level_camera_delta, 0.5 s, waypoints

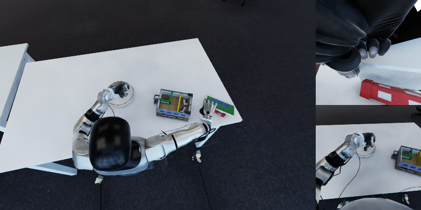R 284 776 456, 20 72 67, -21 70 -69, 9, tips -9 -86 130, -10 -107 128, 0 -81 80, 14 -82 76, 29 -85 72. L -180 712 504, 53 84 9, 11 -18 98, 29, tips -7 72 134, -10 114 132, 0 80 80, 14 84 74, 31 84 74. Camera 831, 0 87 50, 100 0 0

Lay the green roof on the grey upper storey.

R498501501500477501503t500500500i500500500m500500500 L500500500500500500503t500501500i500499500m500500500r500500500
